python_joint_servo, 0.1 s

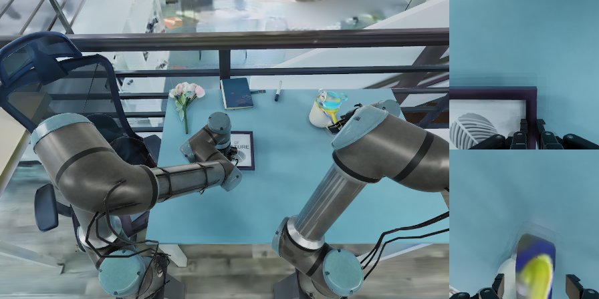R joints 52 -68 114 -155 -64 -73, 631 -486 83, 49 17 -85, -59 79 -19, 75. L joints 43 -74 119 -141 -84 -46, 472 34 50, 15 0 -99, 1 100 0, 14. Camera -99 20 1012, 54 0 -84, 0 -100 0
right.servo_j([0.916, -1.181, 1.982, -2.700, -1.121, -1.276])
right.gripper.move(0.075)
left.servo_j([0.743, -1.296, 2.074, -2.453, -1.462, -0.811])
left.gripper.move(0.014)

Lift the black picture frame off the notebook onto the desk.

left.servo_j([0.643, -1.384, 2.229, -2.507, -1.453, -0.919])
left.gripper.move(0.000)
